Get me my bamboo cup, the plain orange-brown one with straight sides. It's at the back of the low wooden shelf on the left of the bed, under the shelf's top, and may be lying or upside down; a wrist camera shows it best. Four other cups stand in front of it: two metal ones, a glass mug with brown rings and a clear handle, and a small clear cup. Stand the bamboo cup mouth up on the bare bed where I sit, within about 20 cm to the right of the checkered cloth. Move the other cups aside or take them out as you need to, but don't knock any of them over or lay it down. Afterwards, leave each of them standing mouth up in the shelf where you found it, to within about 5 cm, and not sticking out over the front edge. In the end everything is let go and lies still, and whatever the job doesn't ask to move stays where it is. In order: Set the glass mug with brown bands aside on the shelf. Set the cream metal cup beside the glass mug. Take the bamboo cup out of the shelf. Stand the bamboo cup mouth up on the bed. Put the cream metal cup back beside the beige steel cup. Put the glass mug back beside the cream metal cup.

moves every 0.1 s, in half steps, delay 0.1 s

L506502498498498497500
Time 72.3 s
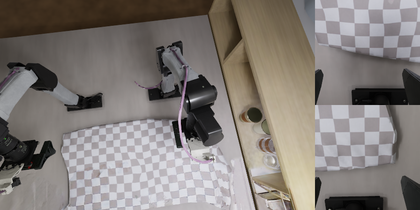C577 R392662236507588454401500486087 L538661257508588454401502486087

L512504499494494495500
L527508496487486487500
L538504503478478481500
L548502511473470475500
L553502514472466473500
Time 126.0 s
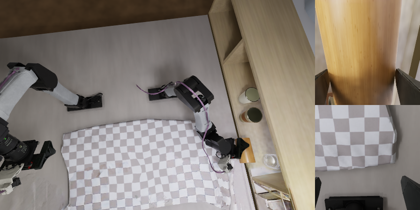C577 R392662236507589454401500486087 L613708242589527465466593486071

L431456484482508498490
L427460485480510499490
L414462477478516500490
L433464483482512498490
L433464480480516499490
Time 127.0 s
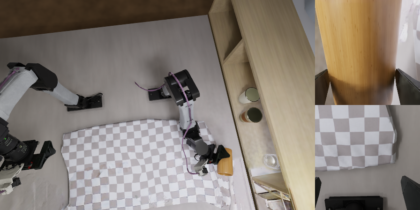C577 R392662236507589454401500486087 L585705228576524439458589482071

L406470465477532506490
L403470467478534507490
L408468471478532507490
R508502497502502496500 L405468475478534507490
R514504495504502492500 L402470477480536509490
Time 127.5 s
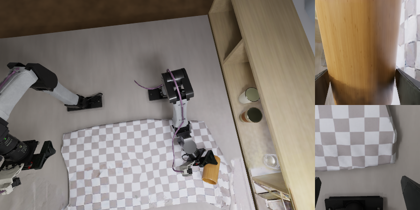C577 R392662236507589454401500486087 L567704219558521422449585484071

R517504493504504492500 L410474482481534508490
R536508485510506483500 L408472486482536510490
R554510480515510475500 L404474491483538511490
R556508479514510474500 L412472495485534510490
R563508479515514468500 L408472497483536511490
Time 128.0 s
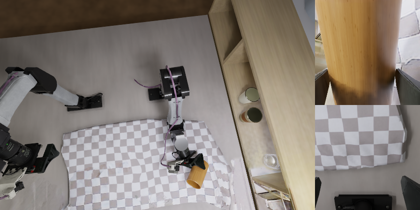C577 R397664233512591460401509489087 L552704215540520411442581491071

R572506478517516464500 L402474502485538513490
R564504480515514468500 L414476505486534512490
R569506480518514466500 L410476506487536513490
R573506479520516462500 L405476509486540515490
R567502481516514467500 L414476508487536513490
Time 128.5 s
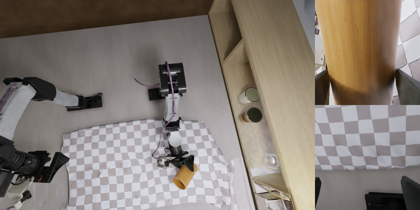C577 R409667229527591469404529501087 L536704214517518403434575503071

R570504481521516466500 L409476509489538515490
R574502481522516465500 L403476511489540515490
R565502485520514469500 L413478514489536512490
R568504485523514470500 L408478514489538512490
R572502485526516470500 L404478515489540515490
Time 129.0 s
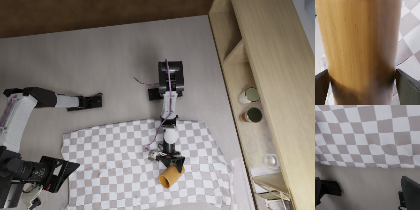C577 R420669225540589478411543514087 L521703214494516401430570516071

R563500486522514473500 L414478515490536514490
R564502488527514472500 L409482516491538516490
R569502487528516471500 L403486518491540516490
R563500489526514475500 L413490518493536515490
R566500491529514475500 L410504520497538514490
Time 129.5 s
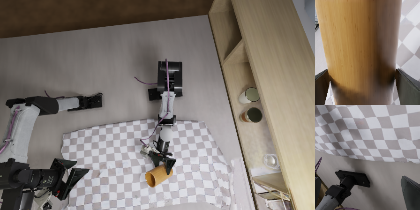C577 R431671222551586488419552529087 L505700213471508405429565527071

R567498488531516474500 L405510521500542514490
R559498491527514476500 L414508520501536512490
R562500491531514474500 L411504519499538513490
R566500491532514473500 L406494516495540513490
R561498490529512475500 L417492513495536513490
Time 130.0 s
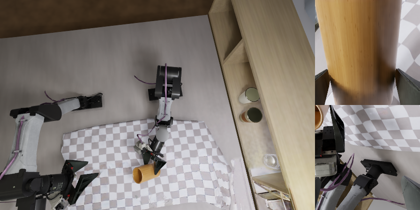C577 R440673220559581498428554543087 L492703215452506412432561541071

R558500489524512479500 L420488511496534512490
R551500489519510482500 L429478505493530512490
R547500494518508483500 L433476505492528510490
R541506496517506486500 L441480506494524509490
R535512495517506489500 L450480508494520509490
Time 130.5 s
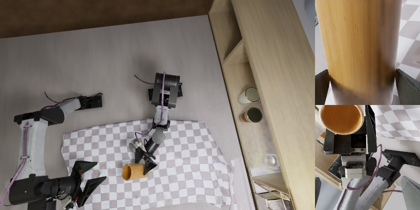C577 R448673219567575501436557552087 L480704215438503422437557553071

R526514499516504491500 L463478506495514506490
R523520501515502494500 L467478505495512506490
R521522503512500497500 L472478505493510505490
R524526503509500496500 L469482504493510505490
R524526503509500496500 L469480504493510505490
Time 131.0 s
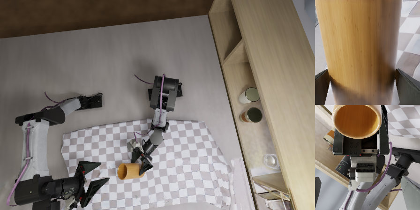C577 R451674218568573502438556555087 L476704215433501426439556556071

R523524506511500498500 L469480504493510505490
R519514506508500497500 L472478505493510505490
R516510506508500497500 L477480506493508505490
R511508505508500497500 L483480507495506503490
R509506503505500497500 L485480506495504503490
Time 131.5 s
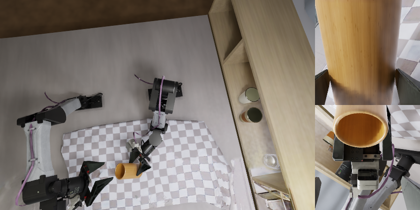C577 R453677218568573503438555556087 L473704215430499428440555558071

R509506503505500497500 L485480506495504503490
R509506506505500497500 L486480505495504503490
R509504506505500497500 L486480505495504503490
R509502506505500497500 L486480505494504502490
R509500506 L486480505494504502490
